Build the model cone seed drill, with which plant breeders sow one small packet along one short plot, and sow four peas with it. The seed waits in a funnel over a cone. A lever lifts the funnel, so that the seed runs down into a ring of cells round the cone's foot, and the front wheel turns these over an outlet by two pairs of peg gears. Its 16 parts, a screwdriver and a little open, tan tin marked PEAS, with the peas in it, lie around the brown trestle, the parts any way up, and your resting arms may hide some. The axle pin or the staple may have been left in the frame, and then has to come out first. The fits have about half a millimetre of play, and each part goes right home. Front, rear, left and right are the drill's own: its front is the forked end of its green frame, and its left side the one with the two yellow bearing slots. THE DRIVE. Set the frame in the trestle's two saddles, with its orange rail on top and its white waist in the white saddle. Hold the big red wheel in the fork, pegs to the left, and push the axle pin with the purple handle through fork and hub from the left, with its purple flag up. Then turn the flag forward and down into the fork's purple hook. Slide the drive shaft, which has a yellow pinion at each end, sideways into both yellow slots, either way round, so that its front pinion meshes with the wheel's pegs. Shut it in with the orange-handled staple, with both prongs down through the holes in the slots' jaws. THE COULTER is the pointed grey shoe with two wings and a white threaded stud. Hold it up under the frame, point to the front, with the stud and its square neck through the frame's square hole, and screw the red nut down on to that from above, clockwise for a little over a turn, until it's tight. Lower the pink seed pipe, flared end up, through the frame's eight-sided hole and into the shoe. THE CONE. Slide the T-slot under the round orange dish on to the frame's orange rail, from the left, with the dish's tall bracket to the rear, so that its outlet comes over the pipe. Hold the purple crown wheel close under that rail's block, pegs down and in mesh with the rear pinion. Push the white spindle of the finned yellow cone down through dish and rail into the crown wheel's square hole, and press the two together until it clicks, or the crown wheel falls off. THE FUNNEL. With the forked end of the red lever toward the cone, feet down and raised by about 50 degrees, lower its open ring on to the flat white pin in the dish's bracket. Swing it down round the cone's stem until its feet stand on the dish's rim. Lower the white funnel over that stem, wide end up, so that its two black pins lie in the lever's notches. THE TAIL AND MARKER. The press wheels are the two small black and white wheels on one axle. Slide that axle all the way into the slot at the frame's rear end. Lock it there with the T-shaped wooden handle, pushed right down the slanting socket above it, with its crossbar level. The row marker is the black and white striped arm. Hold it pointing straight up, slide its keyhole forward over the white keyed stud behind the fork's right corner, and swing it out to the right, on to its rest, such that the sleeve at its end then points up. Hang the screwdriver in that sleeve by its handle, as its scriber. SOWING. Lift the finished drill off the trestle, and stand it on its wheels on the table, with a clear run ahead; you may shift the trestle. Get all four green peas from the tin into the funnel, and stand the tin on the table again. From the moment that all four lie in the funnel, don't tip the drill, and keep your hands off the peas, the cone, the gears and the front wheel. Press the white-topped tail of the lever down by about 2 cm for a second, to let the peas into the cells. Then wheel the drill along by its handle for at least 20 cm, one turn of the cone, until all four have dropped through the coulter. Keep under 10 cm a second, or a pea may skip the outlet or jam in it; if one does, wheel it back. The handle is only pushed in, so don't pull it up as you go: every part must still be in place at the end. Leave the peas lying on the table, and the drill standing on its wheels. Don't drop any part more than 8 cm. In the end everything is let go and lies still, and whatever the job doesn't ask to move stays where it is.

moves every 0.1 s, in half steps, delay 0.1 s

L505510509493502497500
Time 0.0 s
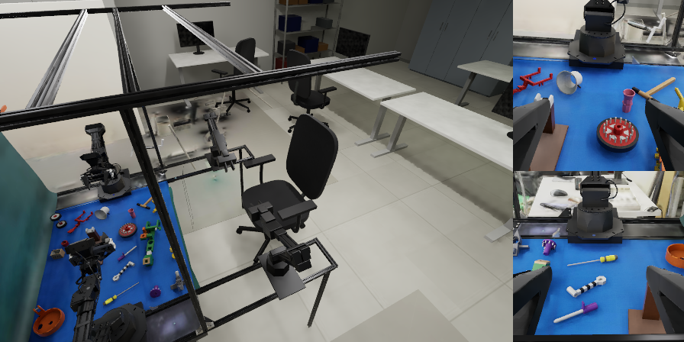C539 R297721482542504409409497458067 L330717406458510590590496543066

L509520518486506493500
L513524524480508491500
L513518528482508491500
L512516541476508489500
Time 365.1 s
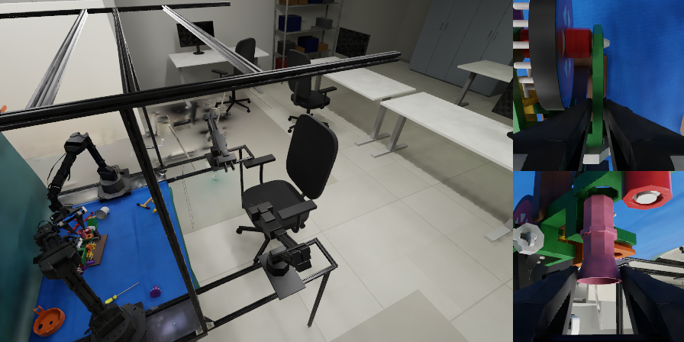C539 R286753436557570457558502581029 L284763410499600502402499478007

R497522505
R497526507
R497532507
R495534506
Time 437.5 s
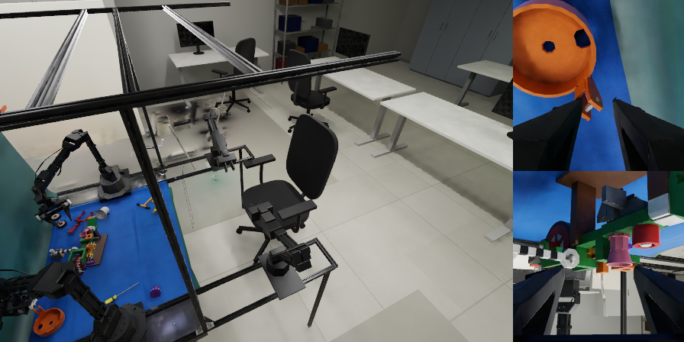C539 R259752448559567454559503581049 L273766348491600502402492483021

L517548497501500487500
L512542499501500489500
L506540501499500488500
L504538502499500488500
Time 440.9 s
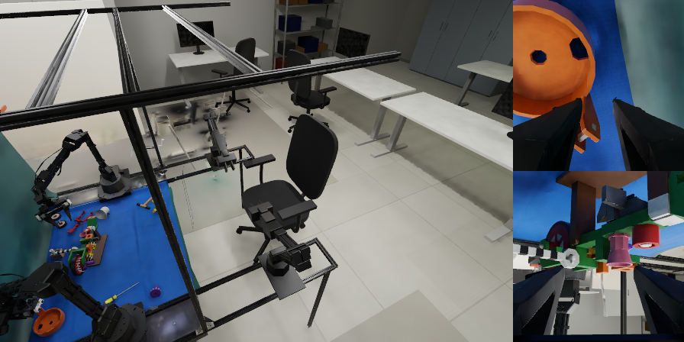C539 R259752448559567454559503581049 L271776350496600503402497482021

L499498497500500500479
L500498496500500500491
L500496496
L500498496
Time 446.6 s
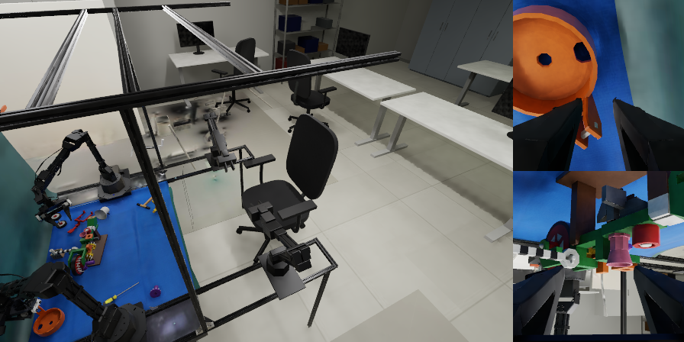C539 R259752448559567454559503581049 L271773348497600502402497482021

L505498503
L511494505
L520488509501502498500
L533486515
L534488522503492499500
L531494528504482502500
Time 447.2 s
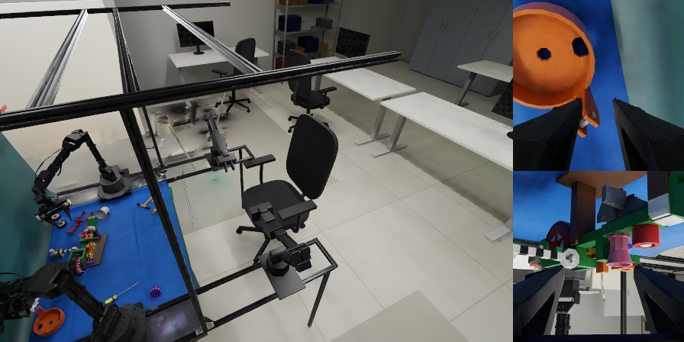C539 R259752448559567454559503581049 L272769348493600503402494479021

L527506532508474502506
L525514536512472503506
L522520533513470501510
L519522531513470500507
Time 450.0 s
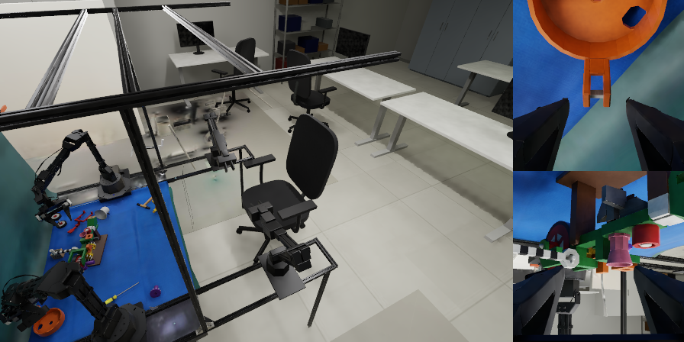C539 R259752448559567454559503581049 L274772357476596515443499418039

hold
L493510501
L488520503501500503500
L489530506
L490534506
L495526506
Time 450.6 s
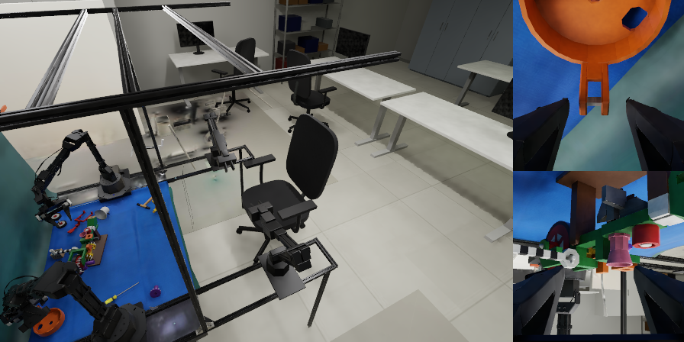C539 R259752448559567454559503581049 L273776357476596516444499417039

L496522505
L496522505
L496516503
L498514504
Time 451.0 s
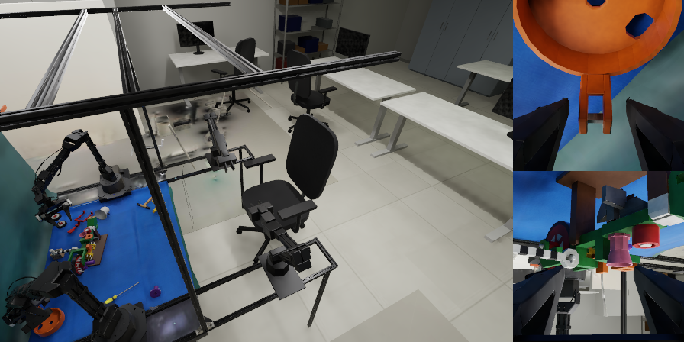C539 R259752448559567454559503581049 L272780358475596516444499417039

L498514504501500498500
L499516502
L497510501
L497510501
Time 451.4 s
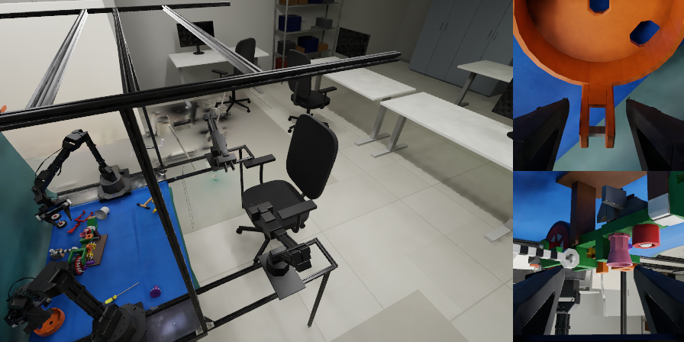C539 R259752448559567454559503581049 L272783358477596516444500417039

L497510501498500499500
L500508500
hold
hold
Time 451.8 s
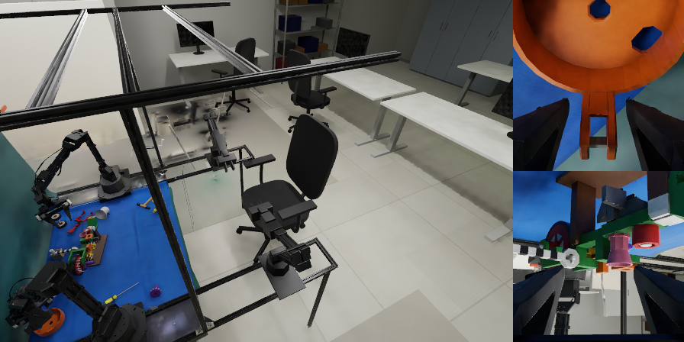C539 R259752448559567454559503581049 L272785359478596515443500418039

hold
hold
hold
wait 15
L497498501502500501460
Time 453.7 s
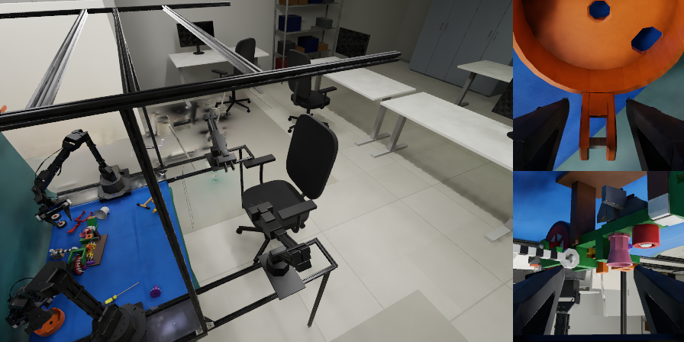C539 R259752448559567454559503581049 L272785359477596515443500418039

L497498501502500501460
L500500500500500500475
L501500498500502500479
L500500500500502500479
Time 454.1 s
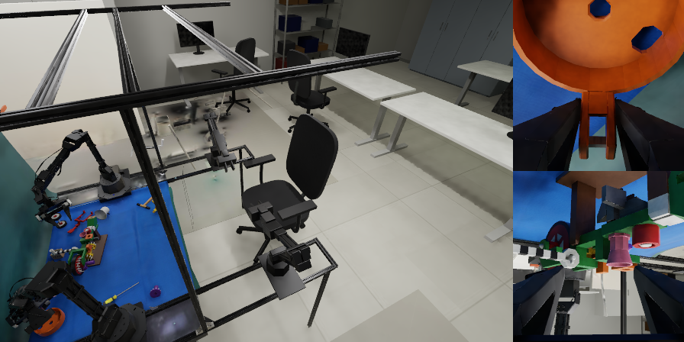C539 R259752448559567454559503581049 L272784359477596516444500417022

L500500500500500500479
hold
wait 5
L506488501500500496490
L514476502500500491490
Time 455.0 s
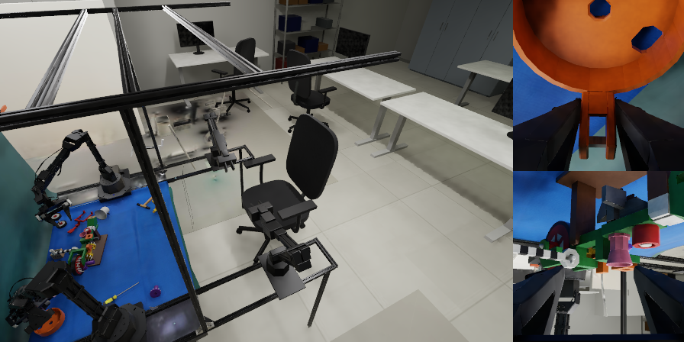C539 R259752448559567454559503581049 L272784359478596516443500418021

L505454527501506494490
L493436552502514501490
L480422579502520505490
L477418591503520508490
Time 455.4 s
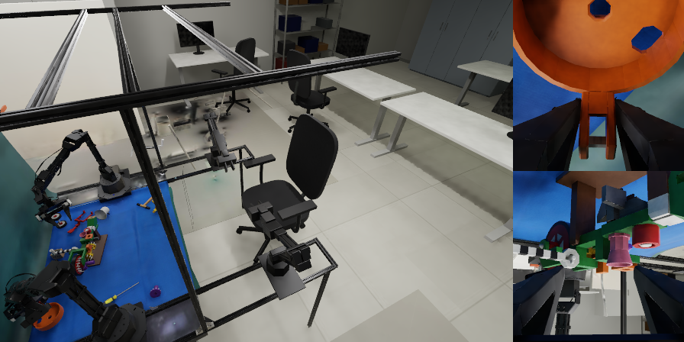C539 R259752448559567454559503581049 L271775366481597517438502421021

L481414597503522508490
L486414600503522508490
L494414601504522506490
L501416602504522506490
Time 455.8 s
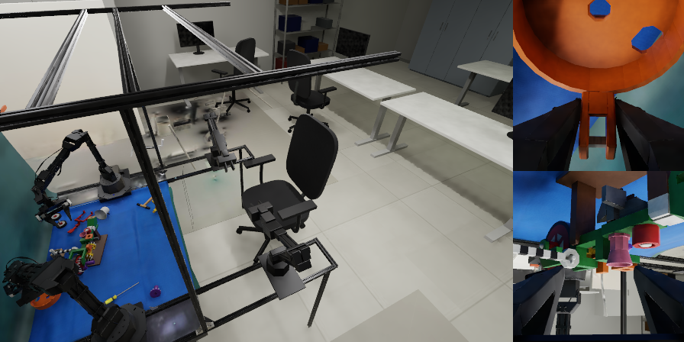C539 R259752448559567454559503581049 L268761383480595522428500431021

L510420604506522507490
L517424605504522506490
L522436594503518504490
L524450584501516503490
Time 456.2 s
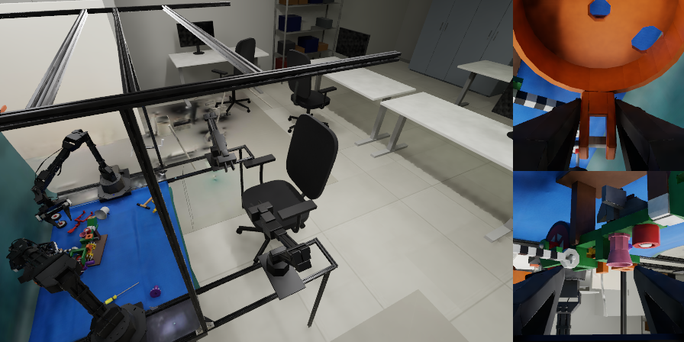C539 R259752448559567454559503581049 L271748401479594527419499441021

L524462575501516503490
L515478547502510501490
L519480549500510500490
L524480558500510500490
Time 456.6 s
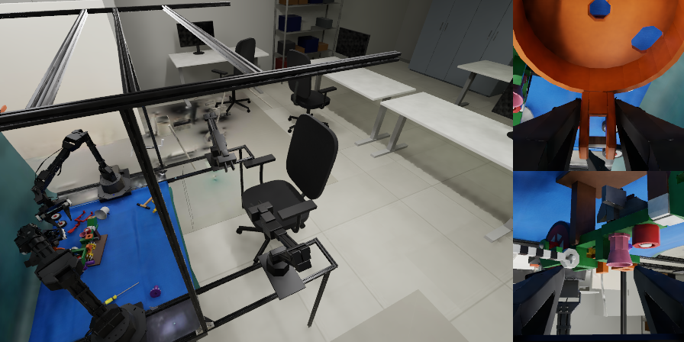C539 R259752448559567454559503581049 L274742410480594529415498447021

L531474570500514500490
L525484554500510500490
L527490550500510500490
L532492555500510500490
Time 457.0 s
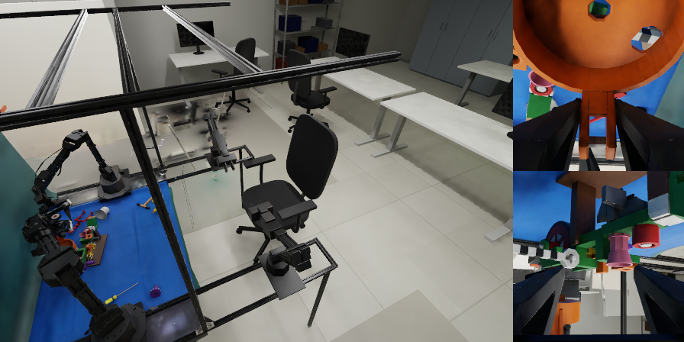C539 R259752448559567454559503581049 L279739420482594530412498453021

L541488568500514500490
L550492577498516499490
L551496575498514499490
L549500570498514499490
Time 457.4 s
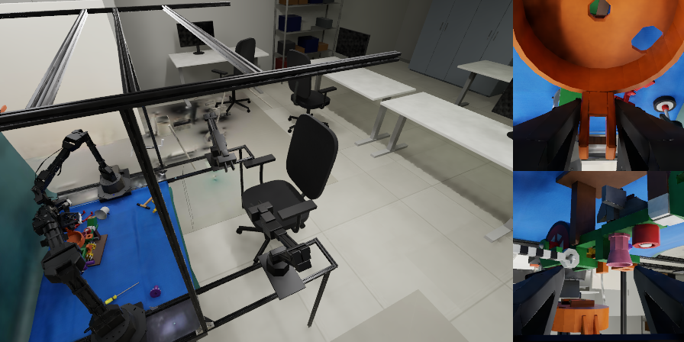C539 R259752448559567454559503581049 L286737431484594531408498460021

L547508564499512497490
L546518562497512496490
L545522554496510498490
L545524550496510498490
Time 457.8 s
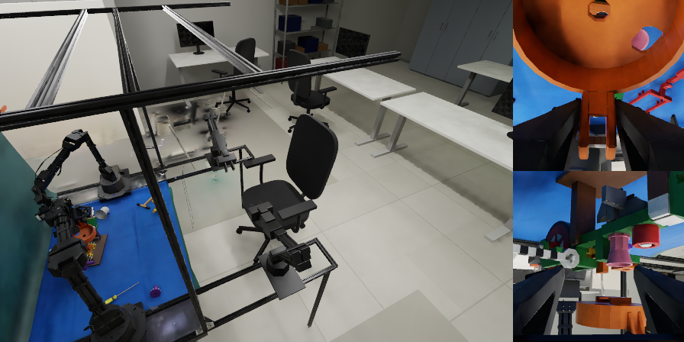C539 R259752448559567454559503581049 L295740442488595530405499468021

L545526545496510498490
L544530543496510498490
L541532539496508498490
L539532534496508498490
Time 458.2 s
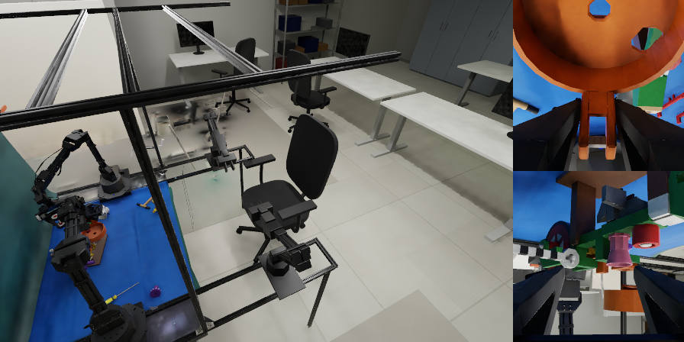C539 R259752448559567454559503581049 L302745449491595528404499473021

L526520524
L512518512496502498490
L500522504495500497490
L487516500
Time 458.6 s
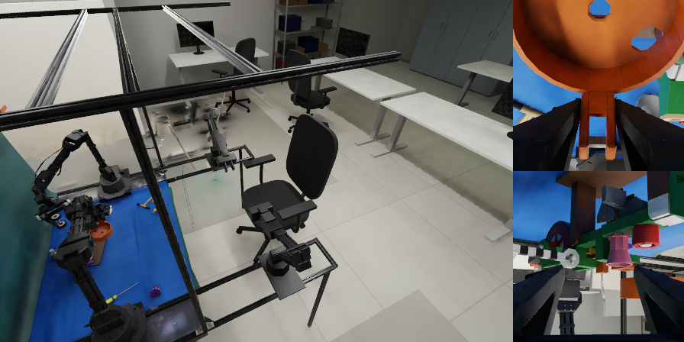C539 R259752448559567454559503581049 L306749452493596527403499476021

L479506497
L474498494
L474498494
L480498495
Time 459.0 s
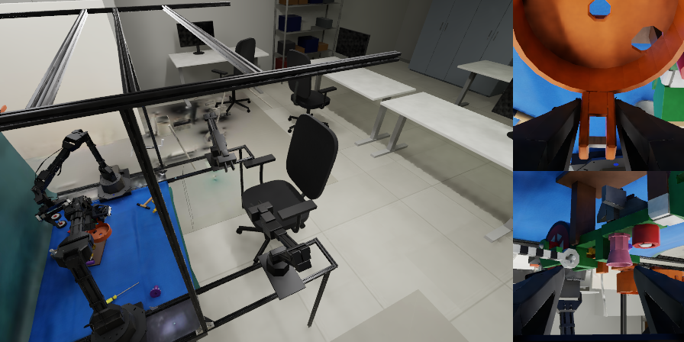C539 R259752448559567454559503581049 L303751452493597525403499476021

L482500496
L483498499
L480498500
L482496500
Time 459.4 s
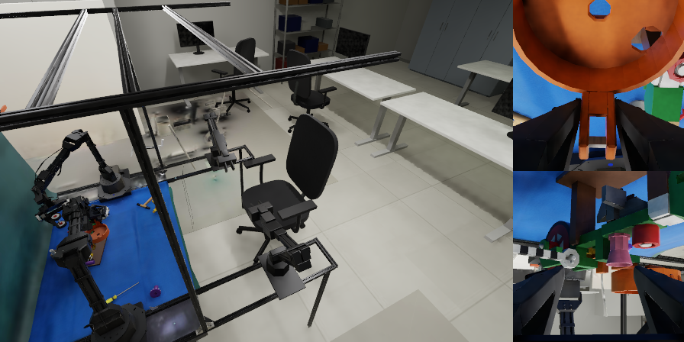C539 R259752448559567454559503581049 L301751451493597525403500476021

L489498499
L496496500
L496496500
L496496500
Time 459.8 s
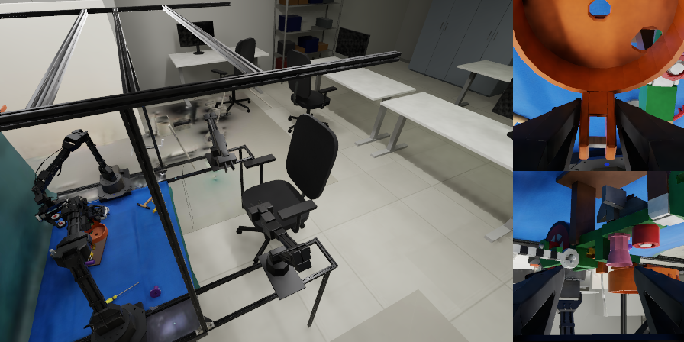C539 R259752448559567454559503581049 L300751451493597525403499476021

L496498498
hold
hold
hold
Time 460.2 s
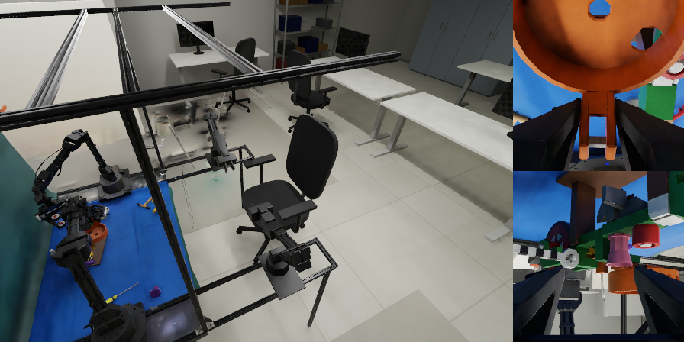C539 R259752448559567454559503581049 L299751451494597525403500476021

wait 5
L497498501502502501490
L496498500504502500490
L494498499
L496498498
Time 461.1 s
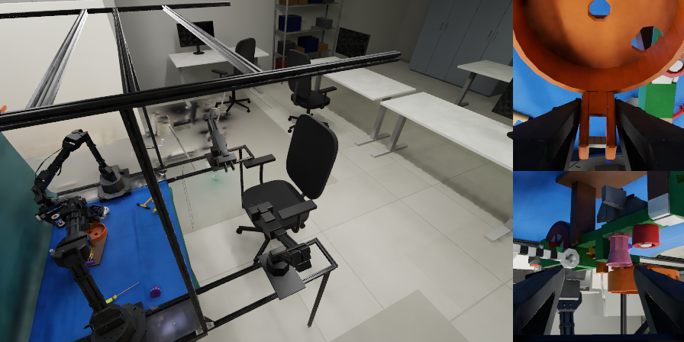C539 R259752448559567454559503581049 L298750452494596527403500477021

L497500496
L495500496
L494500495
L492500494
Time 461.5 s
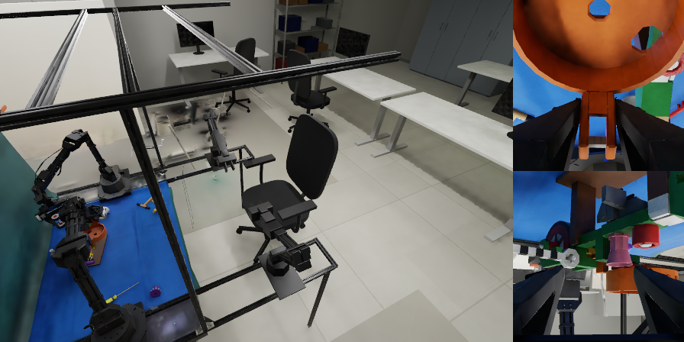C539 R259752448559567454559503581049 L298750451494596527403500477021

L493500497
L493500497
L494502499
L492502498
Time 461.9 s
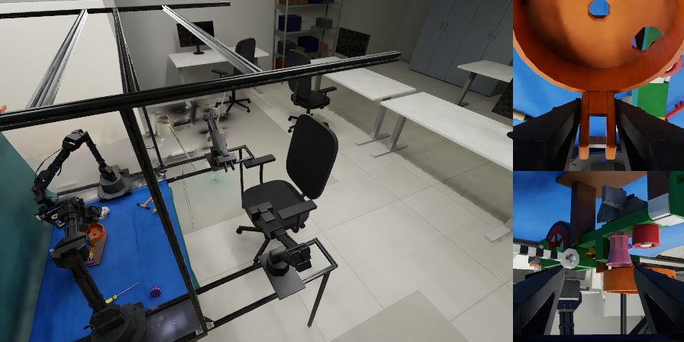C539 R259752448559567454559503581049 L297750451494596527403500477021

L492500498
L496498500
hold
hold
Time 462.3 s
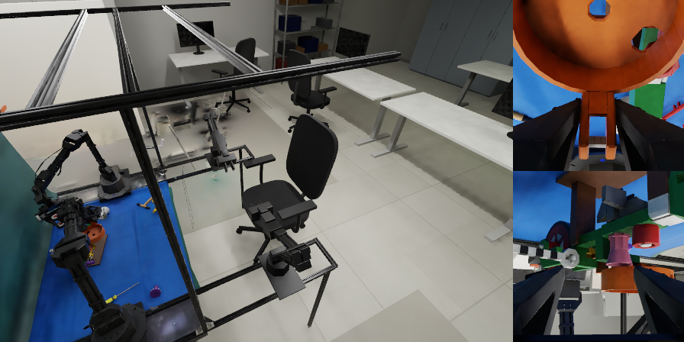C539 R259752448559567454559503581049 L296750451494596527403500477021

L492498498
L487500494
L481500493
L479500492
L481498493
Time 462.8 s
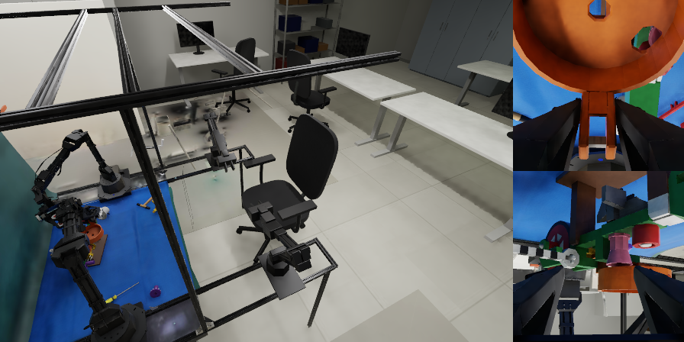C539 R259752448559567454559503581049 L294750450494596527403500477021

L482500496
L480500495
L484498497
L489498499
